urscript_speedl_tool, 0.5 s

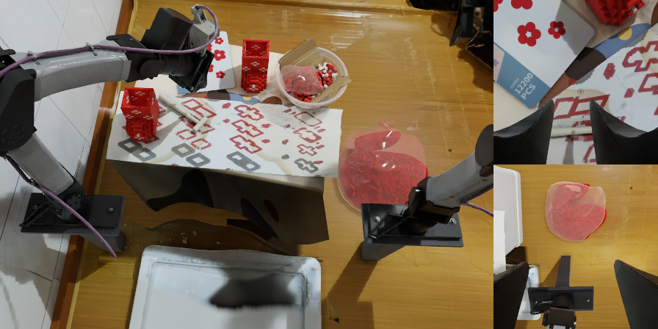R 450 563 519, 2 88 48, 100 -1 -3, 87. L -114 767 576, 46 73 50, 75 -1 -66, 36. Camera 868, 1 91 41, 100 -1 0

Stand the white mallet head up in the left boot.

speedl(in_tool([0.000, 0.000, 0.000, 0.00, 0.00, 0.00]), a=5) # right
rq_move(0) # right
speedl(in_tool([-0.057, 0.052, -0.005, 0.00, -0.01, 0.00]), a=5) # left
rq_move(150) # left
